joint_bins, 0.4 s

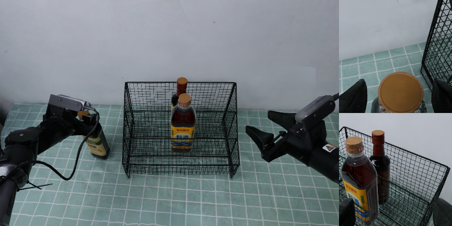R joints 10 63 -53 58 26 -67, 330 -139 341, 76 55 -35, 60 -80 4, 65. L joints 19 84 -55 -72 33 86, 415 324 231, 80 -22 -55, -27 -96 0, 53. Camera 4 59 794, 61 3 -79, 4 -100 0

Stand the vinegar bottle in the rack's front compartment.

115 117 136 135 135 121 168 128 128 128 128 128 128 132
